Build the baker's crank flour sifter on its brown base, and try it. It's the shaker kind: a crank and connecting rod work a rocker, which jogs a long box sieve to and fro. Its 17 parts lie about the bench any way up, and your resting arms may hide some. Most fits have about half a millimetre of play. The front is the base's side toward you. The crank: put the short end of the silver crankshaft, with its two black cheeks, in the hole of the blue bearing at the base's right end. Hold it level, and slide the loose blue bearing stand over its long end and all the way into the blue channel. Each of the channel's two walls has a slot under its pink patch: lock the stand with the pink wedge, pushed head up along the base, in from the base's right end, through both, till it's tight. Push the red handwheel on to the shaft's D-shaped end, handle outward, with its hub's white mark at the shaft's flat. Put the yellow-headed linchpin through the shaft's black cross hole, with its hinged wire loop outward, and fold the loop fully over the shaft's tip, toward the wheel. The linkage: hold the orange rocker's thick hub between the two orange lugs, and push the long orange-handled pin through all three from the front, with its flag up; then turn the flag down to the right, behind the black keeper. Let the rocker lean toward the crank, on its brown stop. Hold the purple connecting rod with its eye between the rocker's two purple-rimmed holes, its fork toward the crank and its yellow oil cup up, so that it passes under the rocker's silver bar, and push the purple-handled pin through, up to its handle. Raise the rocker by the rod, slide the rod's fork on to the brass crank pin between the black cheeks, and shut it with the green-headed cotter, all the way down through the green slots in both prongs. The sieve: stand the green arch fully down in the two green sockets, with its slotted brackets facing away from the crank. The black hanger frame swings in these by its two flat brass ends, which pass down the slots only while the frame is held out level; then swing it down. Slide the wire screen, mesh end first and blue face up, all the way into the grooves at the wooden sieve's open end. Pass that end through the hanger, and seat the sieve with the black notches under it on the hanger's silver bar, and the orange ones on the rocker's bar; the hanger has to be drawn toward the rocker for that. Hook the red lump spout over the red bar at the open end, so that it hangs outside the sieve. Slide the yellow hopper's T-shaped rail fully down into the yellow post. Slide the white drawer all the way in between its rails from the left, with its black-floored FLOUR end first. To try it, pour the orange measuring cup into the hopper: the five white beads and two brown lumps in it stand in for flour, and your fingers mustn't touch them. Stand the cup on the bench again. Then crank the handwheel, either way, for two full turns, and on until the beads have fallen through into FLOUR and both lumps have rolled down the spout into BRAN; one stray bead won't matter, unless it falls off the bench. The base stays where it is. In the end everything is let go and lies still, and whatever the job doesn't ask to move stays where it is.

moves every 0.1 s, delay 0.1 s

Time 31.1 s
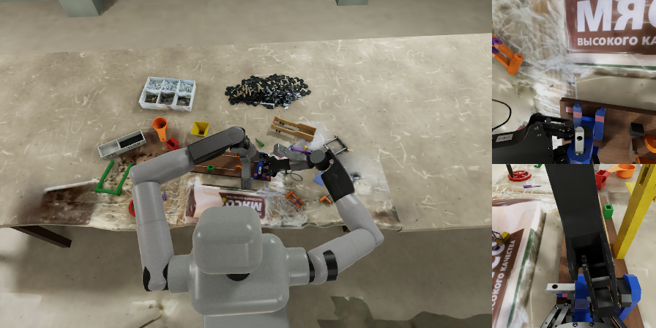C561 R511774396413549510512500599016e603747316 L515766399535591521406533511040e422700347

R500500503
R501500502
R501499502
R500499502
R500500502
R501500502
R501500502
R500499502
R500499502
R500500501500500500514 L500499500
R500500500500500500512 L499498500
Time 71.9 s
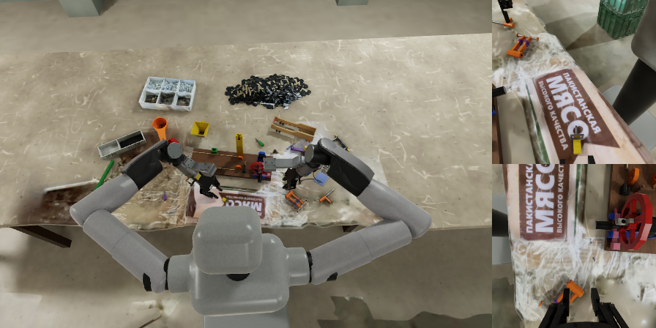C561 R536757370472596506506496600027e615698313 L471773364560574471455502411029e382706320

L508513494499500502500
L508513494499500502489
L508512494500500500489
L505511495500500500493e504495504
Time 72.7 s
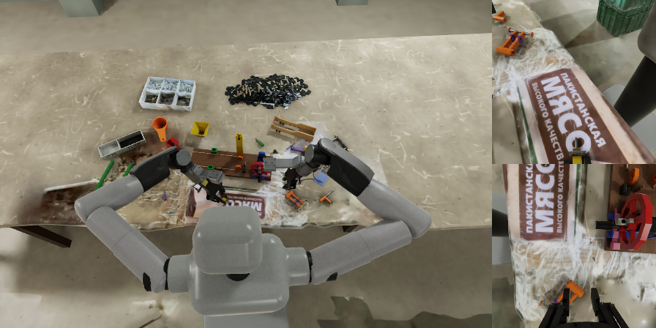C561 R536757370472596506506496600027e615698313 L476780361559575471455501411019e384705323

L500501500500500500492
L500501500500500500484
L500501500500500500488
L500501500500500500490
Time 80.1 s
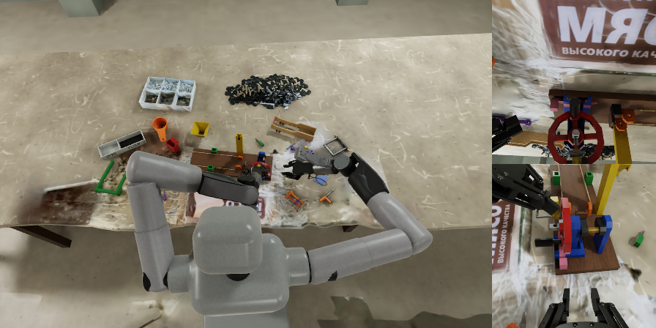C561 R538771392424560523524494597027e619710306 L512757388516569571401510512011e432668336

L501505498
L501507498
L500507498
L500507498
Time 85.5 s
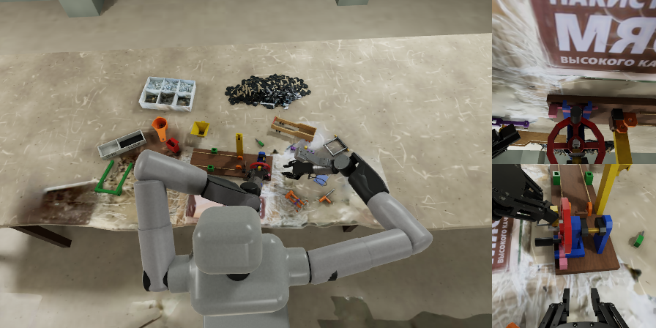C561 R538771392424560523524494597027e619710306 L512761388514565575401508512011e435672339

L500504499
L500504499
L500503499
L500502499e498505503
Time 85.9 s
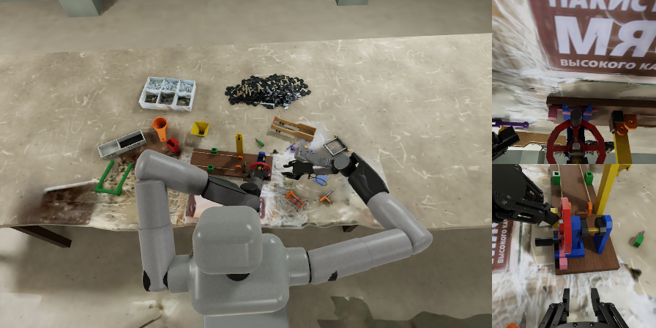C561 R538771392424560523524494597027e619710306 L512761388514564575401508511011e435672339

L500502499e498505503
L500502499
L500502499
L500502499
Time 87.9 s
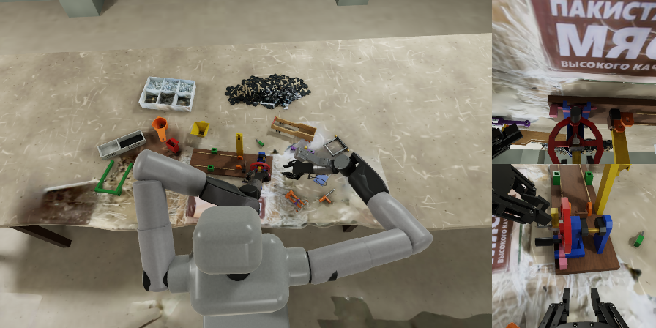C561 R538771392424560523524494597027e619710306 L512759385514564575401507512026e434671338

L497485484
L498490490
L499496497
L499499499
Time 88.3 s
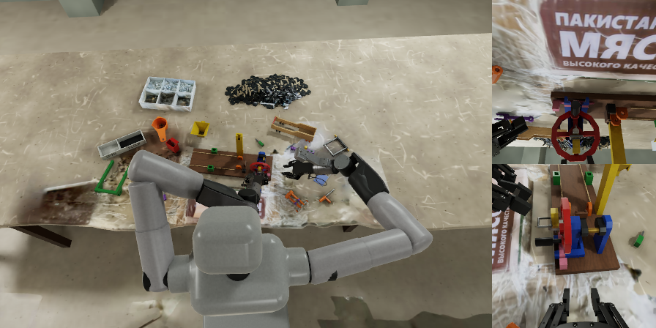C561 R538771392424560523524494597027e619710306 L511755380514564575401508512026e432669336

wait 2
L500498498496500501500
L500498497493500502500
L502501500489500502488
L501507501485500503488e495501500
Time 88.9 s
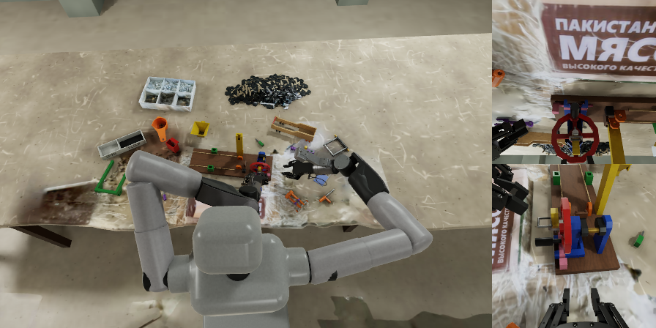C561 R538771392424560523524494597027e619710306 L511755379513570570401506512024e431669336

L502510505487500502491e498502501
L501510509491501501500
L500509504494501501500
L499504502
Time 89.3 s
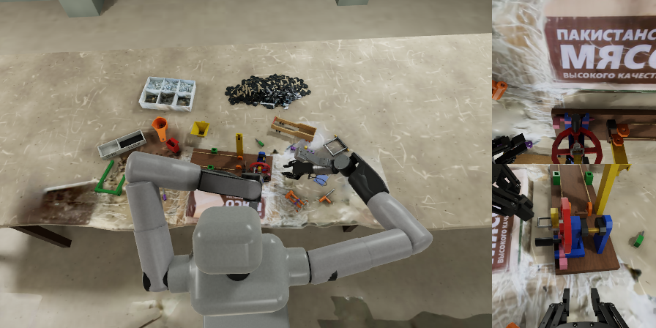C561 R538771392424560523524494597027e619710306 L512759380512581558401506512014e430670337

hold
hold
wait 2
L500503503
L501505507
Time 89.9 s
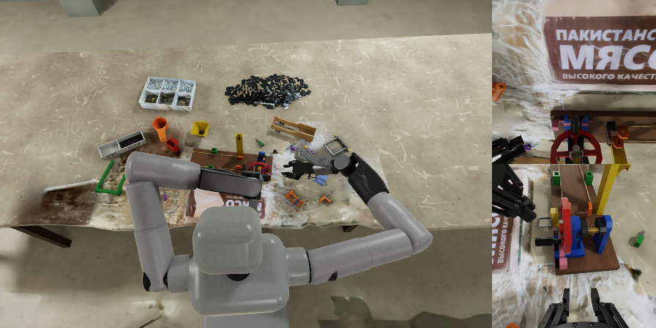C561 R538771392424560523524494597027e619710306 L511759381512582556401506512014e430671338

L501504506
L501504506
L502505507
L501504506
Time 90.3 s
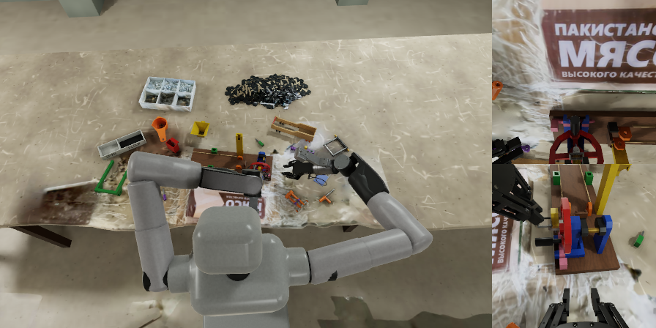C561 R538771392424560523524494597027e619710306 L512761383511582556401506512014e430672338

L501505503
L501507501
L500505500
L500505500
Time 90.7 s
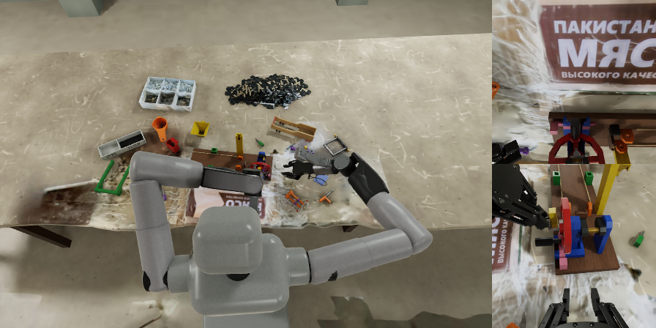C561 R538771392424560523524494597027e619710306 L512763384511582556401506512014e431673339

L500505500
L500506500
L500505499
L500505499
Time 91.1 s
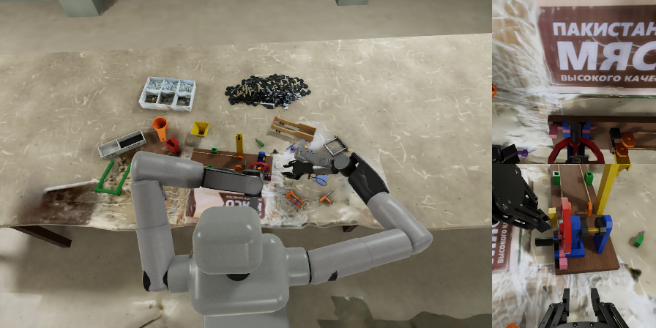C561 R538771392424560523524494597027e619710306 L512765384511582556401506512014e431674340

L501505499
L500505498
L500504500
L501504502
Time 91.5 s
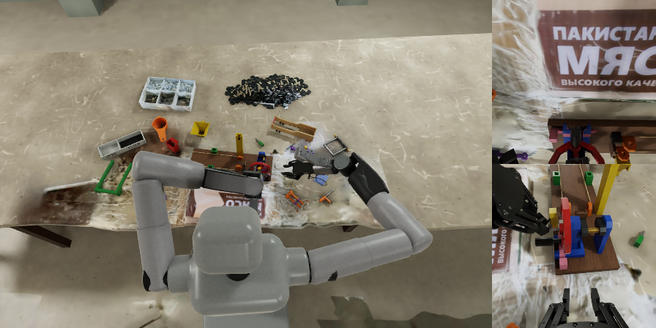C561 R538771392424560523524494597027e619710306 L512767384511582556401506512014e432675340

L501504503
L501503503
L500502504
L501501505e497507503
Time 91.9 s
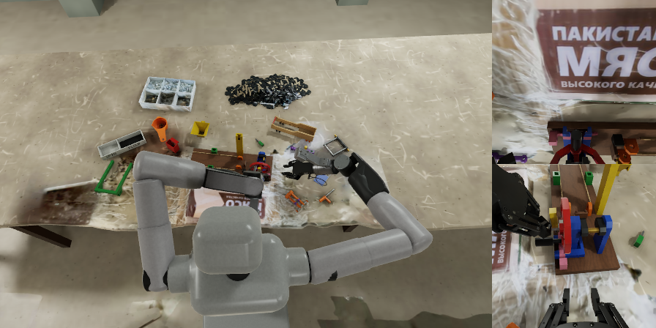C561 R538771392424560523524494597027e619710306 L512768385511582556401506512014e433675341

L501501505e497508504
L501501504
L500499504
L500498504
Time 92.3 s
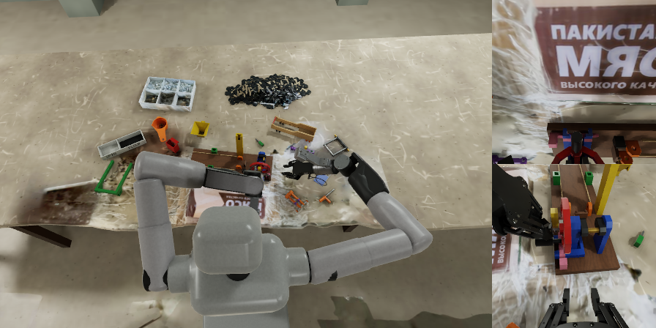C561 R538771392424560523524494597027e619710306 L513769385511582556401505512013e432678342

L500498504
L500498504
L500498504
L500497504
L500497504
L500498504
L500498504
L500498503
L500497503
L500497503
L500498503
L499497496
L498495488
L497493482
L497493480
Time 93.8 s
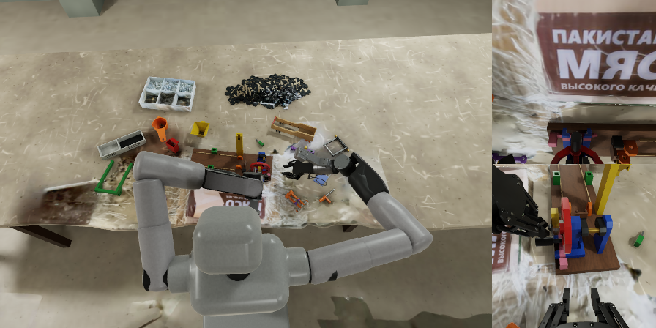C561 R538771392424560523524494597027e619710306 L512768383511582556401506512013e432677341

L498495488
L500498495
hold
hold
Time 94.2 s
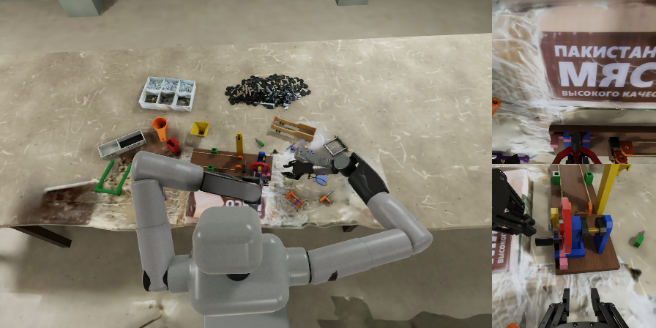C561 R538771392424560523524494597027e619710305 L512767379511582556401506512013e431676341

R508493497499501500500
R515485494499502499500
R530480489498506497500
R540480482496509496500
R549485477494513495500
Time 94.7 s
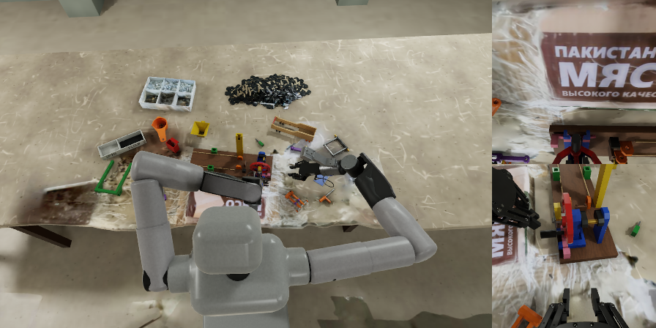C561 R546767388427564524529497596027e620711297 L512767379511582556401506512013e431676340

R552488473493515495500
R552492469492516494495
R551495467492516493495
R549499464492517493500e492501452
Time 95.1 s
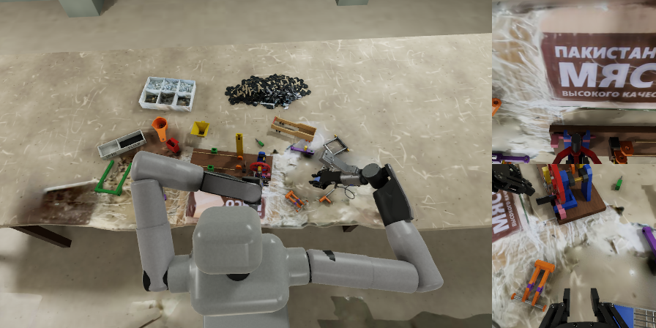C561 R568764377440574529548505588024e621715278 L512767379511582556401506512013e431676340

R548502463492519493500e489494453
R544511460490518492500
R538514460491518492500
R522518474494513494500
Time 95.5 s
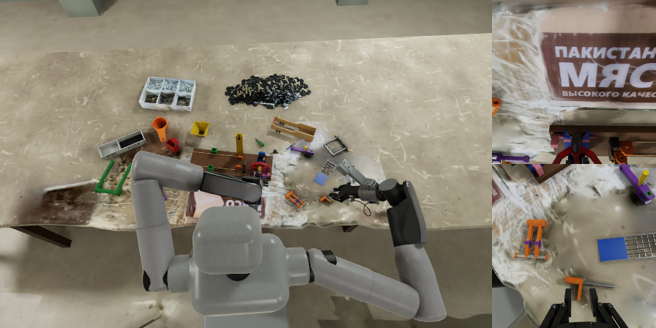C561 R587766363457584533569507572023e618714262 L512767379511582556401506512013e431676340

R509521487496508496500e495492487
R501514494497503499500e499492496
R500506495
hold
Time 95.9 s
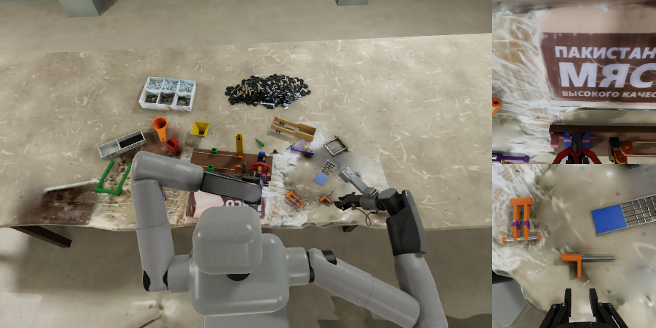C561 R591772358464587533576507564023e616713256 L512767379511582556401506512013e431676340

hold
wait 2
R498505502
R496511504501500500500
R494515506
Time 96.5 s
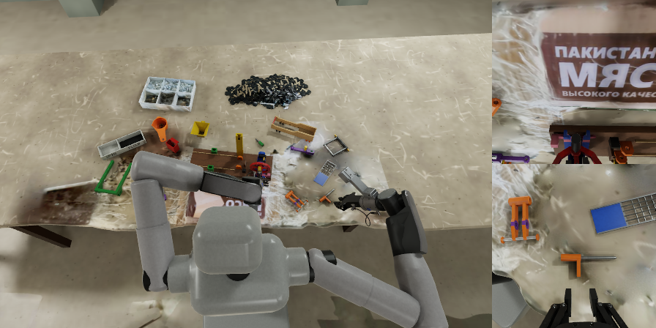C561 R591774358464587533577507564023e616713256 L512767379511582556401506512013e431676340

R493516506501499501500
R492516507
R493516506501499500500
R493514506501499500490
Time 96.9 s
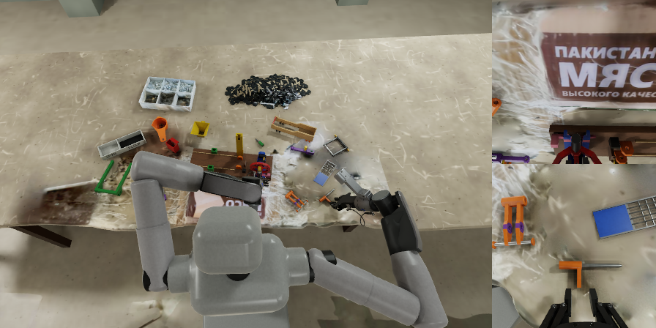C561 R588780361464587534576507564023e617713258 L512767379511582556401506512013e431676340

R494513505500500500490e503494508
R495510504500500500493e503493508
R497510502
R498506501
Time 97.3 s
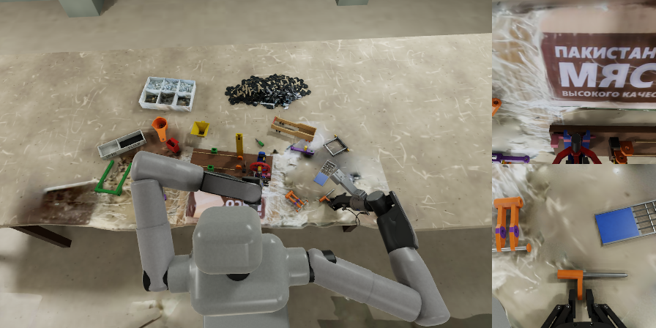C561 R586784363463586535576506565013e618712261 L512767379511582556401506512013e431676340

R499503500
R499501500500500500495
R499502501500500500495
R499502501500499500491
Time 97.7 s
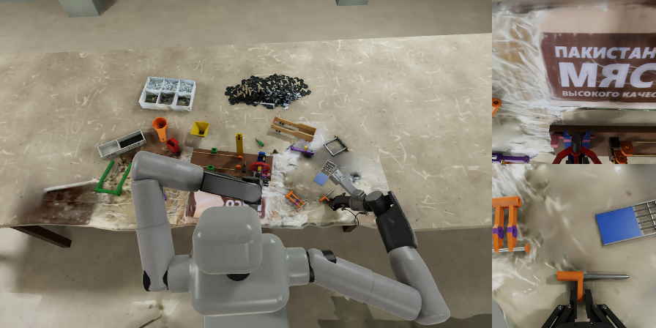C561 R586785363464586535576506565008e618712261 L512767379511582556401506512013e431676340

R499501500500499500494
R500501500500500500495
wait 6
R500493499
R500486499
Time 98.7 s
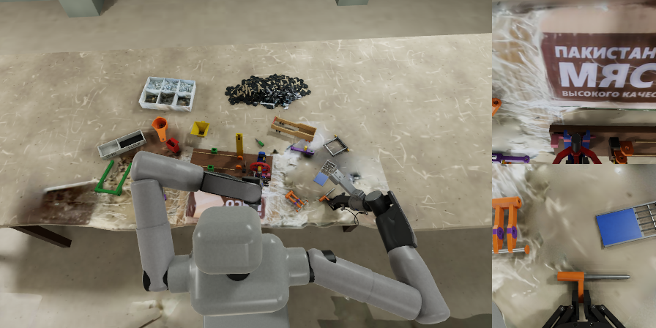C561 R585785363463586535576506565005e618712261 L512767379511582556401506512013e431676340

R500479501
R500477502
R501480502
R501483502
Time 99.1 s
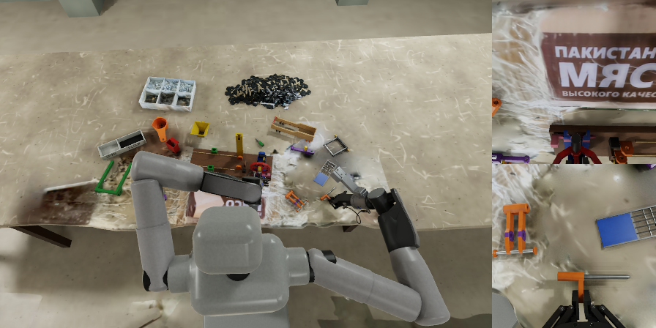C561 R585779362463586534576507565005e617712260 L512767379511582556401506512013e431676340

R500489502
R500494502
R500498501
R500498501
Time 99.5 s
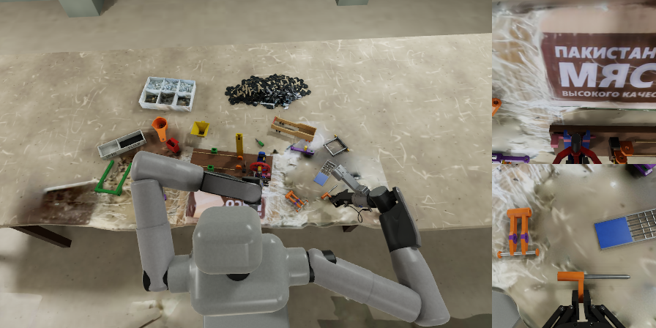C561 R585776363463586534576506565005e617712260 L512767379511582556401506512013e431676340

R500498501
R500498501
R500498501
R500498501
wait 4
L506490496500502498500
L512480492500505497500
L527468487500512493500
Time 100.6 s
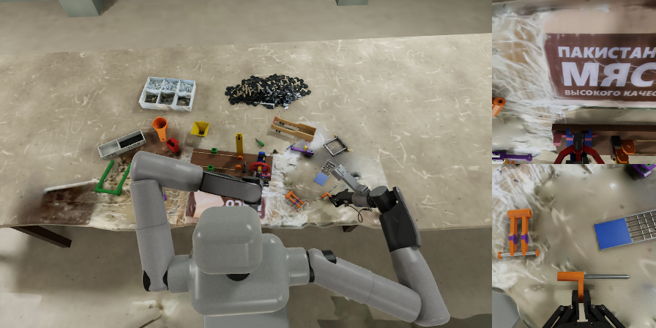C561 R585775363463586535576506565006e617712260 L513764378514582556401507514013e430675340

L538462483499517488500
L541457483500519482500
L539455485501519477500
L530457488502514474500
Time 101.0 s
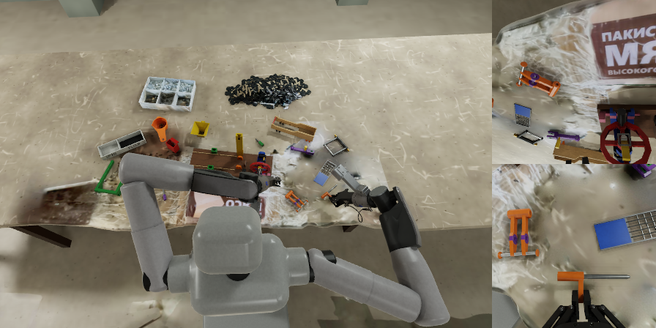C561 R585775363463586535576506565006e617712260 L529749372543575550411526538013e422675338

L522459491501510472500e462531502
L513461496501505471500e462538502
L506462501500501470500
R495490503 L498465506501496470500
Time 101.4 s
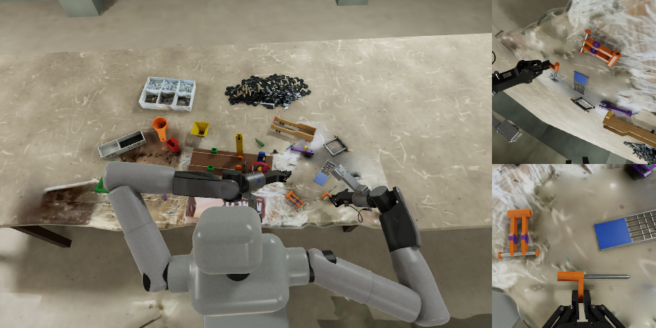C561 R585775363463586535576506565006e617712260 L538730369575548545434556550013e408685337

R490479507501499501495 L491468512501492471500
R475469516503496502495 L483474515500488473500
R465465523503495502495 L478477518499485474500e486539499
R455463529504494502495e511496538 L472483520499483476509e491538500
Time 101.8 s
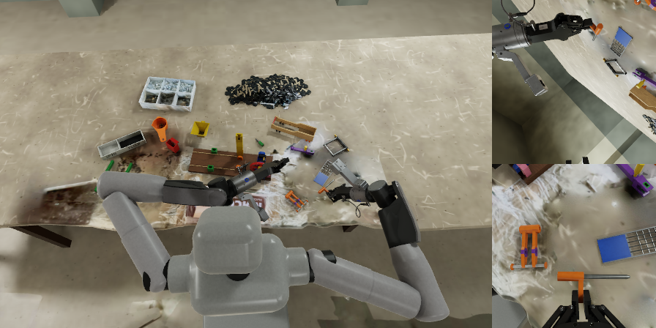C561 R579767366461585535574507567006e619712265 L534715375581512558455577546013e400697336

R451463532505493503495e510495544 L468486523499481477509
R449468531504493503495 L463491524499478481506
R449468532504493503495 L461496524498477484500
R448467533505493502495 L467500518499481489500e509517506
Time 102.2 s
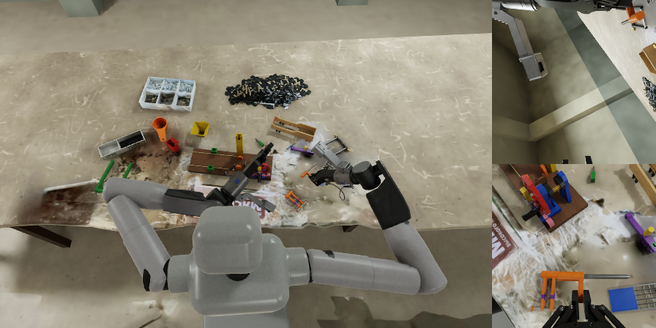C561 R559752378454581536568507573006e621711282 L518708385559488580469588535021e399709337

R447468533505493502495 L473502514499485492500e506530503
R447469533504493503495 L476505513498487494500
R447470533504493503495 L477505513498487495500
R447471533504493503495 L475505513499487495500e505539496
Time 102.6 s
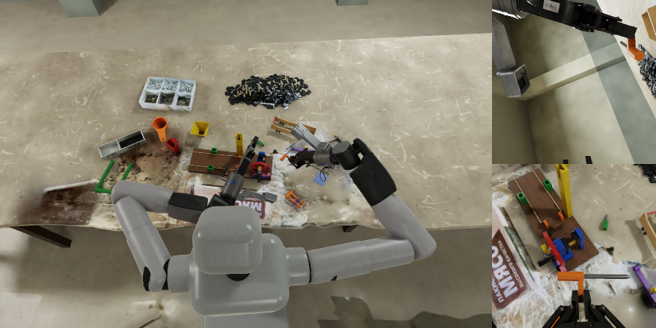C561 R538740391447577537561505579006e619708304 L506707391538482591472591529021e401718338

R445471533504493503495 L473507514498486495500e506537495
R446471534504493504495 L470510515497484497500
R445471533504493504495 L469508515498484497500
R445472533504494503495 L467507516499484498500e513571474
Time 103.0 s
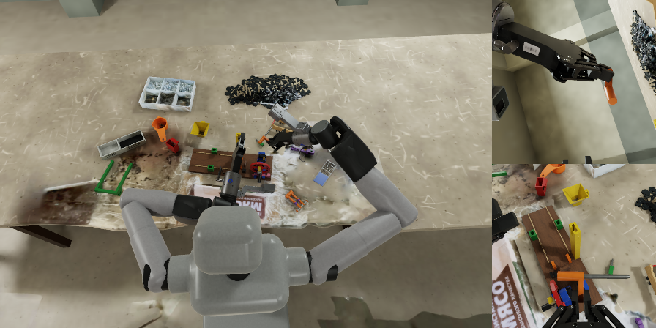C561 R516728403440572535553503585006e609704325 L494708396517481597471593523021e404731336

R444472533504493503495 L464513518497483498500e519581463
R447474531504493503495 L467515520496486498500
R451477530504494503495 L474512521497489499500
R461482523503496502495 L486504513500494501500e509519489
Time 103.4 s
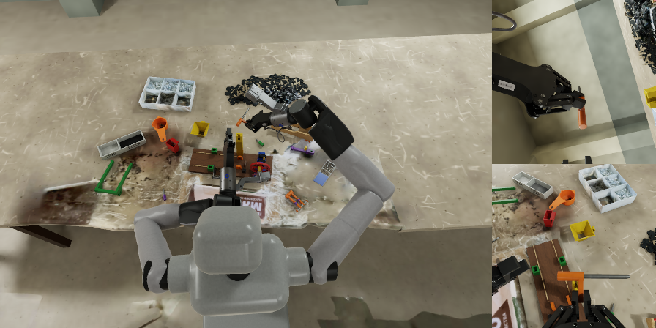C561 R495717416433566534545500589006e594699340 L481711402496482598469594516021e409753327

R470487517502497502495 L496503504e511521487
R485493509 L499504500
R495499504e495494502
R500501502e499495499
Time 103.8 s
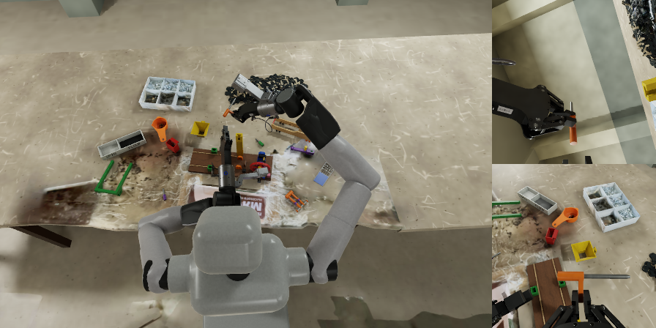C561 R485712421430564532542499591006e585696346 L479711404493482598467593514021e412758324

hold
hold
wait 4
L500499503
L500499505
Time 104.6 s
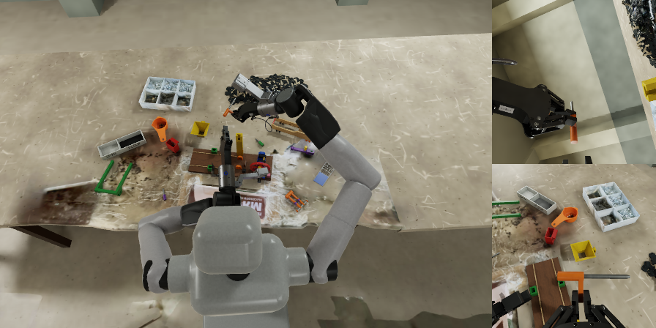C561 R485712421430564533542499591006e585695346 L479711404493482598467593515021e412758324

L500498509501500500500e508511493
L500497512e510514491
L499502515500500499500
L499499516
